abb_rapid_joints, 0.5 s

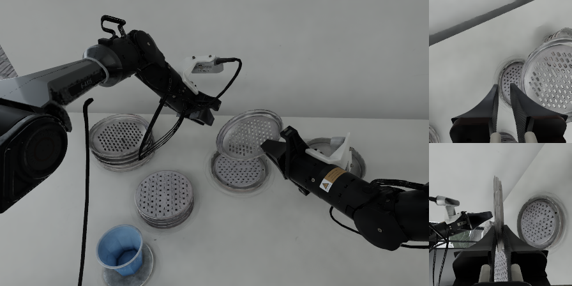R joints 31 99 -31 -1 -46 70, 364 -76 136, 81 51 -28, -4 -42 -90, 12. L joints -14 126 -109 -36 60 27, 476 56 114, 20 -54 -81, -54 -75 37, 16. Camera 23 48 496, 70 -3 -71, -1 -100 3
T_ROB_R: MoveAbsJ [30.8,98.7,-31.2,-1.5,-46.4,70.0], vmax, fine, tool0;
T_ROB_R: g_MoveTo 11.6;
T_ROB_L: MoveAbsJ [-14.0,126.2,-109.1,-36.1,59.6,27.0], vmax, fine, tool0;
T_ROB_L: g_MoveTo 15.6;

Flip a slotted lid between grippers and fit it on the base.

T_ROB_R: MoveAbsJ [32.1,99.0,-31.2,1.6,-47.3,34.0], vmax, fine, tool0;
T_ROB_R: g_MoveTo 0.0;
T_ROB_L: MoveAbsJ [-12.6,127.4,-110.5,-36.5,61.7,28.3], vmax, fine, tool0;
T_ROB_L: g_MoveTo 15.8;
